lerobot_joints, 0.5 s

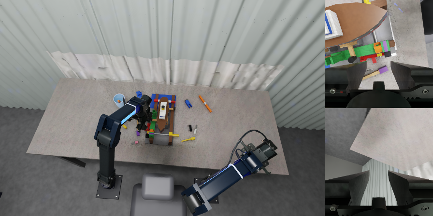R joints -57 52 50 -50 0 0, 138 -469 315, 32 -51 -80, 84 55 -1, 37. L joints -22 116 84 -56 9 -96, 338 87 157, -8 -15 -99, -96 28 4, 50. Camera -82 -27 1173, 47 2 -88, 4 -100 0
{"right_j1.pos": -57.5, "right_j2.pos": 51.6, "right_j3.pos": 49.9, "right_j4.pos": -50.3, "right_j5.pos": -0.5, "right_j6.pos": -0.3, "right_grip.pos": 44, "left_j1.pos": -21.5, "left_j2.pos": 116.0, "left_j3.pos": 83.7, "left_j4.pos": -56.0, "left_j5.pos": 8.8, "left_j6.pos": -96.0, "left_grip.pos": 59}

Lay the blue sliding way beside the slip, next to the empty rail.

{"right_j1.pos": -57.5, "right_j2.pos": 51.6, "right_j3.pos": 49.9, "right_j4.pos": -50.3, "right_j5.pos": -0.5, "right_j6.pos": -0.3, "right_grip.pos": 45, "left_j1.pos": -11.4, "left_j2.pos": 108.8, "left_j3.pos": 92.1, "left_j4.pos": -70.1, "left_j5.pos": 12.3, "left_j6.pos": -43.1, "left_grip.pos": 98}
